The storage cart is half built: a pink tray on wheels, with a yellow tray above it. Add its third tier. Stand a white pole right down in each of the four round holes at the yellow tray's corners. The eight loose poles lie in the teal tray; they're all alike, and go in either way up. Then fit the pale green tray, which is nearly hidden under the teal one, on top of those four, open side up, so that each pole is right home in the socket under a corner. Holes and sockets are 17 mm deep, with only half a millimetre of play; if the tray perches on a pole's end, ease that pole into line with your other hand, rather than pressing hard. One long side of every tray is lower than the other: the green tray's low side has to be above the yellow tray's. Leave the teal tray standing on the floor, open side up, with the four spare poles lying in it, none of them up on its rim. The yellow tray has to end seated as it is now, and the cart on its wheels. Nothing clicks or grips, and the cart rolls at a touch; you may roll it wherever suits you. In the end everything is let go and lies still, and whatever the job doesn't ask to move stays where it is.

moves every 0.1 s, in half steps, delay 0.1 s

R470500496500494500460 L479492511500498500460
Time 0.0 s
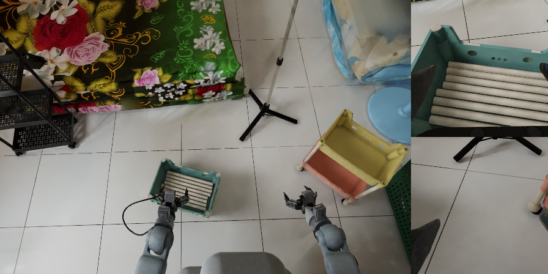C565 R593832338479559578596498528102e615763192 L457825341511554583599498489102e429776190

R440500492500486498460 L456484521500496500460
R422498491502482498460 L442478530500496502460
R448498494502488500474 L462484521500498502473e471498520
R448498494500490500485 L462484521500496502485e469496520
R436498494502486498494 L456484523500496500494
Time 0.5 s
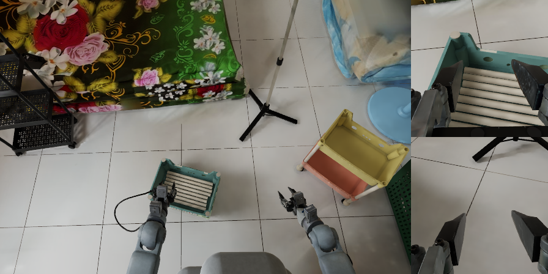C565 R581833336472559576593497537049e616763192 L448822345508555583600498491049e425776194

R422498493502482500500 L446480528500496502500
R450500495500488500500 L463488519
R452496495500490500500 L465484520500496500500e467492520
R438498492502486498500 L454484523e458488523
R422498491502482498500 L444480528500496502500
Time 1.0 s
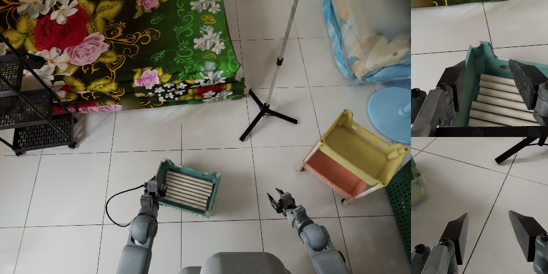C565 R566833334464558573588496547045e616764195 L438818351506555583600498494046e418775198

R448498494500488500500 L463488519
R450498495500490500500 L465486520500496502500e464486522
R438500492502486498500 L454484523e452480527
R422498491502484500500 L446478528500498502500
R448498494502490500500 L465488518
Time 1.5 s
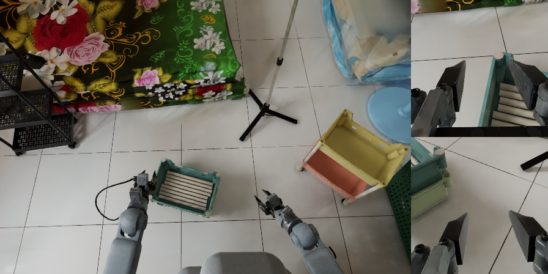C565 R551833332456558568581494558045e616766198 L427814356503556583600499497046e410772204

R448498494500488500500 L463486519500496502500e462480521
R436498492500486500500 L454486523498496502500e452472527
R424496491502484500500 L444480530500496502500
R446498492502488500500 L465488518
R448498494500488500500 L483494507e467474512
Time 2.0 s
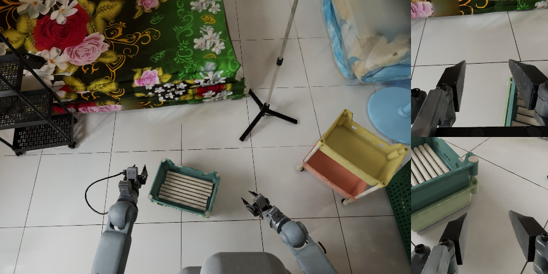C565 R536833330449558564574493566045e614770203 L416810361500556583600500500046e402768209

R436500494500486498500 Le461468509
R424500491502484500500 L500506498
R450500493502490500500 L504508496
R452500493500490500500 L500504498e476476506
R438500492500486498500 Le469470508
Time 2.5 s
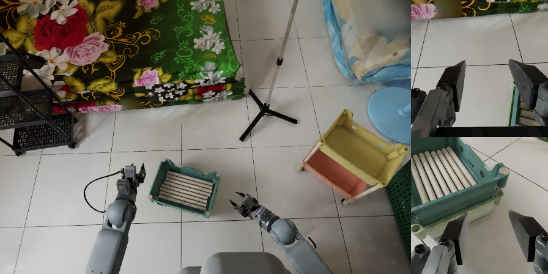C565 R521832328442558558567492574045e612773208 L415809362500556583600499501046e397764211

R424498491502482500500 L500506496
R448500494500488500500 L502508496
R452502495500490500500 L502506498e479478507
R438502492502486498500 L500504498e475472510
R425500489502484500500 L500504496
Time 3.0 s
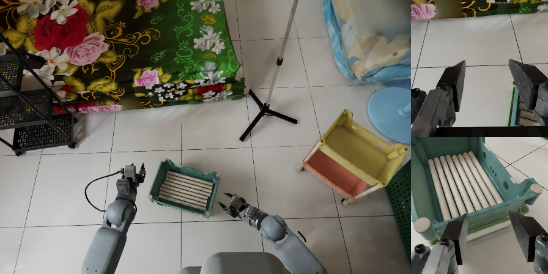C565 R507832327436558551557491581045e608777215 L415809362500556583600499501046e392759212

R450500493500490500500 L502506496
R452502493500490498500 L502504498
R438502492500486498500 Le481480509
R424498491500482500500 Le479476511
R452500495502490500500
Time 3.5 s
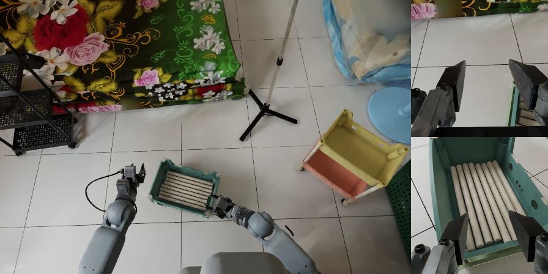C565 R491832324431558544547490588045e603782223 L415809362500556583600499501046e389756213

R454502495502490498500
R439504490500486498500
R428498493500484500500 Le487484507
R452500495500490498500 Le485482509
R464502495502492498500
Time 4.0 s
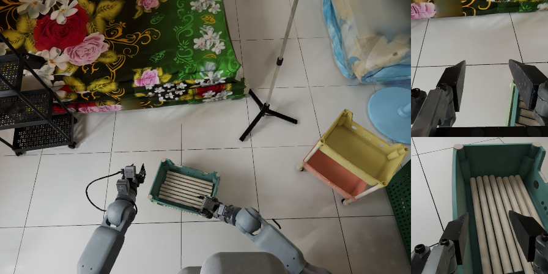C565 R476832322427558536537489592045e596785231 L415810362500556583600499501046e387753214

R462502493502490500500
R464502495500492500500
R472502498500494498500
R476502496 Le492488505
R480502497500496500500 Le489486507
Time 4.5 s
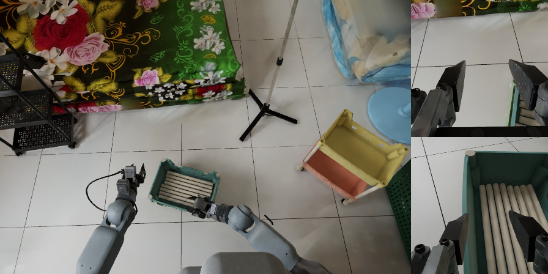C565 R468832321425558532531488594045e592786236 L415810362500556583600499501046e386752215

R484502497
R486502499500496500500
R484500497
R486500499500496498500
R490500497
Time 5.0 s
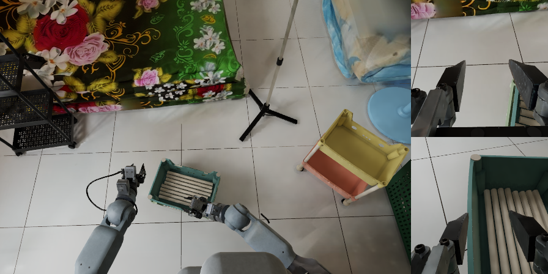C565 R464832321424558530528488595045e590787238 L415810362500556583600499501046e385750216

R496500500
hold
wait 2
R482514501497502486500
R464526503492504469500
R446520502490502467500
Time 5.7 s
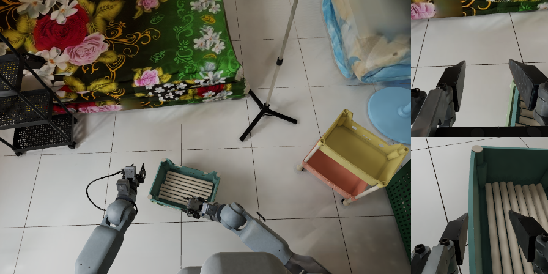C565 R462835321430566529528488595045e585788240 L415810362500556583600499501046e385750216

R450524504496498474500
R476532496489504485500e372514437
R493522491490504495500e448502472
R506510500
R504504500
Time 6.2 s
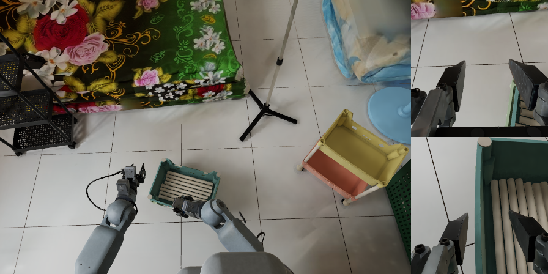C565 R454839321440576527525486596045e561791234 L415810362500556583600499501046e385750216

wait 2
R504500498503498514500
R508500499506496526500
R516508497503500516500
R510508501e518500495
R500498500e512500507
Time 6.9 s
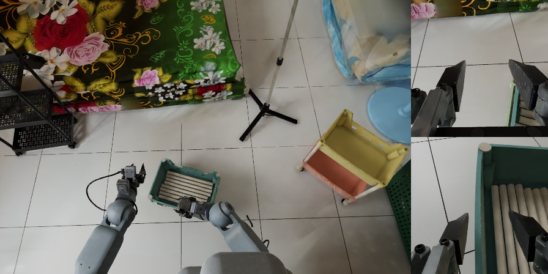C565 R455839321431567527525487596045e564792229 L415810362500556583600499501046e385750216

hold
hold
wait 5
R498498502e504500504
R490490503502500502500e519500521
R484484505504498504500e535498541
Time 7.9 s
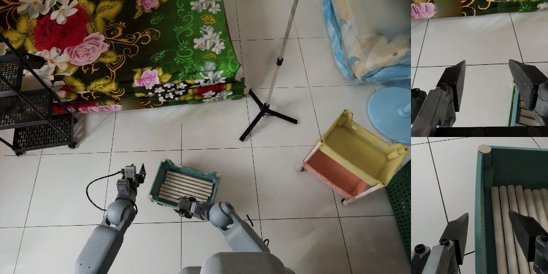C565 R454838321431567528526487596045e566791232 L415810362500556583600499501046e385750216

R486486503e548494555
R494494502e556488562
R502504496e558484562
R512514495500498496500e554482558
R516518495498500494500e543482547
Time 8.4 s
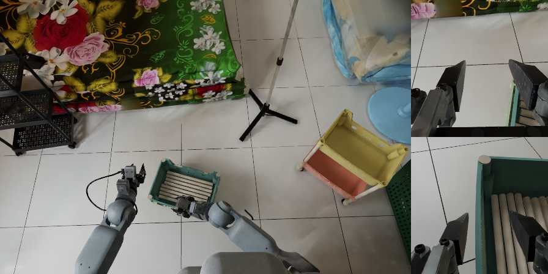C565 R453837321430565528526487596045e578789244 L415810362500556583600499501046e385750216

R514514499e524488530
R506506498e509496511
hold
hold
hold
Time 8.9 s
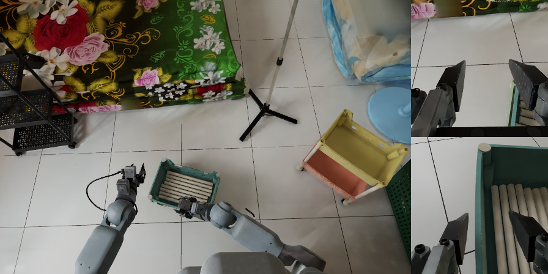C565 R455839321431567528526487596045e584787251 L415810362500556583600499501046e385750216

hold
Re514490527
Re527478550
Re530472560
Re528470562
Re524468562
Re520464562
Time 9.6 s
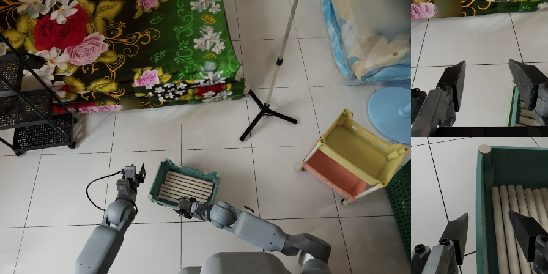C565 R455839321431567528526488596045e590781262 L415810362500556583600499501046e385750216

Re518462561
Re514460561
Re510458561
Re506456561
Re502454558
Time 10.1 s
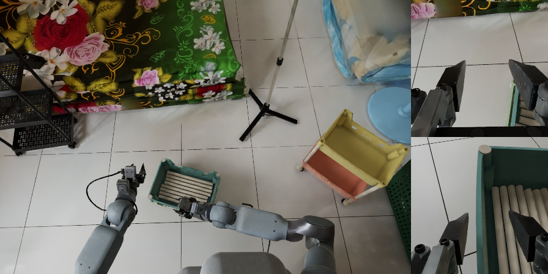C565 R455839321431567528526488596045e593771278 L415810362500556583600499501046e385750216

Re498454558
Re496452556
Re490450555
Re486450553
Re482448551
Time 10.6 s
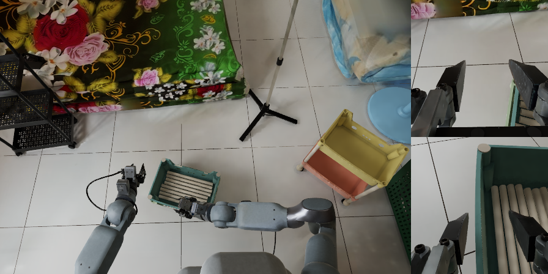C565 R455839321431567528526488596045e593759291 L415810362500556583600499501046e385750216

Re483458541
hold
hold
hold
hold
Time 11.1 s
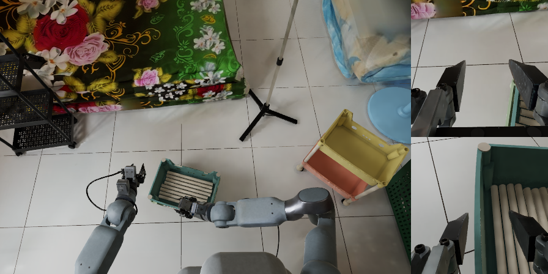C565 R455839321431567528526487596045e590753298 L415810362500556583600499501046e385750216

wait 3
R490514501495502486500
R484528503492506473500
R473528510494506477500
R483538511495504484500
R493534510497504488500e457490517
R498530506498502494500e471486516
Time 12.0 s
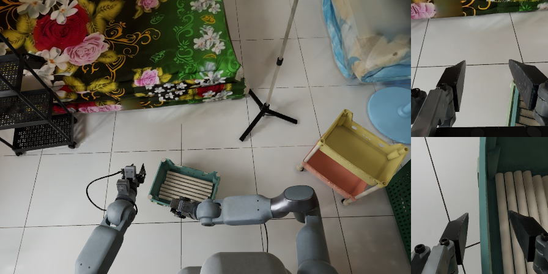C565 R451847321445579525527488596045e578754301 L415810362500556583600499501046e385750216

R499524510
R504528506
R500518500
R500516498
R500516500e490496505
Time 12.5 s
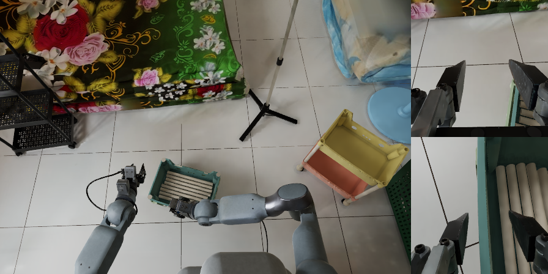C565 R451852322446580526527488595045e574753302 L415810362500556583600499501046e385750216

R500518500e488496505
R500516502
R502514504
R500510500
R500504498
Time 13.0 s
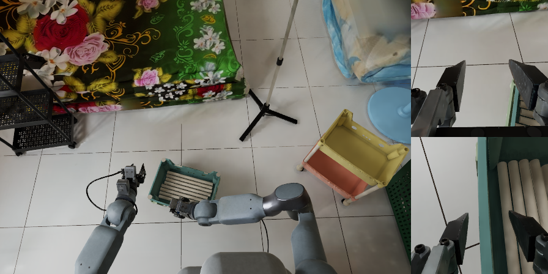C565 R451855322446580526527488595045e572753303 L415810362500556583600499501046e385750216

hold
hold
hold
R500502498500500500460
R500502498500500500460
R500500500500500500467
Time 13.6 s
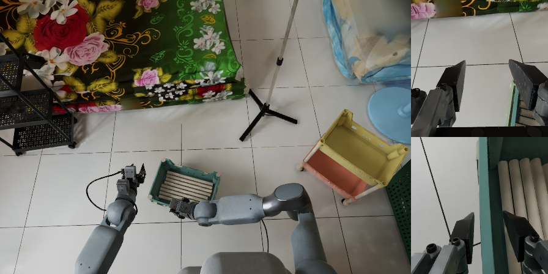C565 R450855322446580526527488595023e572753303 L415810362500556583600499501046e385750216

R500500502500500500487
hold
hold
hold
hold
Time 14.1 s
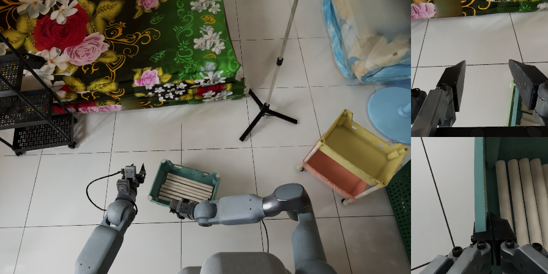C565 R451855322446580525527488596003e572753303 L415810362500556583600499501046e385750216

hold
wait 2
R500466502
R500434502
R496412504
R494410502
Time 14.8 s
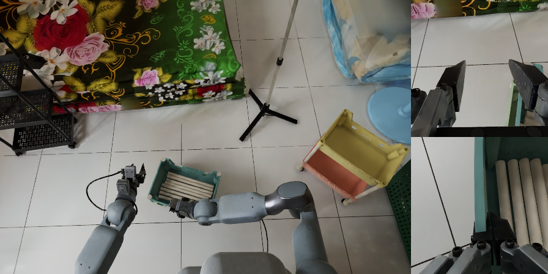C565 R451848322447581525527488595003e574750304 L415810362500556583600499501046e385750216

R496446500e505464518
R494478502e497476514
hold
hold
hold
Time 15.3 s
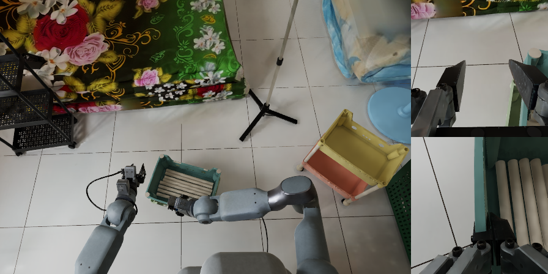C565 R451839322446580525527488595003e576745307 L415810362500556583600499501046e385750216

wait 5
R530500498500512500498
R560500496500524500498
R565506488498522500498
R559504486498522502498e537498491
R563500490498526502498e537494493
R565504492500520498498
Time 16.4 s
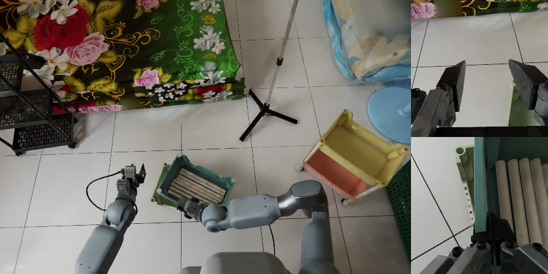C565 R464839322452580536546488588003e585748303 L415810362500556583600499501046e385750216

R563504490500522500498
R567504487498526500498
R561506488498522500498e533504484
R559502490498522502498e531500484
R569502493500524500498
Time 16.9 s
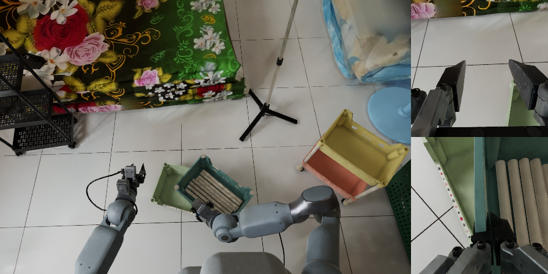C565 R481840321461580546564488576003e595749298 L415810362500556583600499501046e385750216

R565506492498524498498
R561506488498522500498
R567502493500526502498
R565504492500524500498
R559504490498522500498
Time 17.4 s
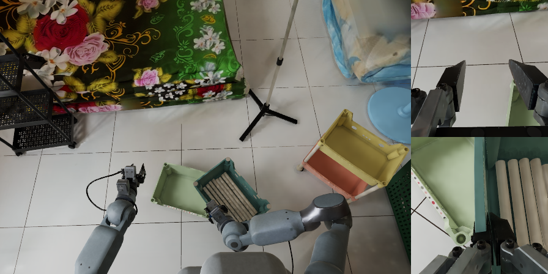C565 R498841320473580553579487560003e604751292 L415810362500556583600499501046e385750216

R567502493498524500498
R565504492498524500498
R563506490498526500498
R567508491500530500498
R551508492500522500498
